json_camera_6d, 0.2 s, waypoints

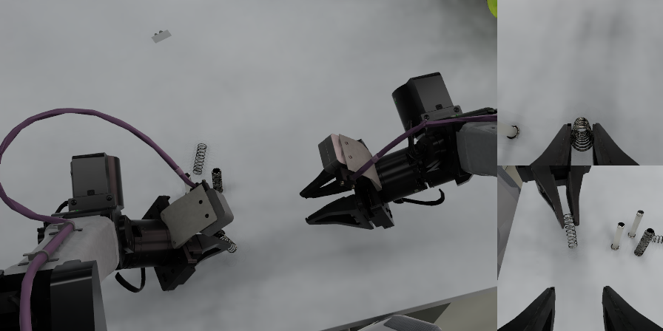R 85 52 792, -89 35 30, -14 -83 54, 33. L -41 99 806, 74 5 67, 40 77 -50, 14. Camera 815, 0 -53 -85
{"right": {"position": [0.085, 0.052, 0.792], "rotation": [-0.441, -0.439, -0.782, -0.139, -0.828, 0.543], "gripper": 0.033}, "left": {"position": [-0.041, 0.099, 0.806], "rotation": [0.537, -0.641, -0.548, 0.399, 0.766, -0.504], "gripper": 0.014}}

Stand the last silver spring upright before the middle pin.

{"right": {"position": [0.122, 0.032, 0.784], "rotation": [-0.536, -0.450, -0.714, -0.010, -0.842, 0.539], "gripper": 0.034}, "left": {"position": [-0.046, 0.093, 0.815], "rotation": [0.633, -0.656, -0.412, 0.459, 0.746, -0.483], "gripper": 0.000}}
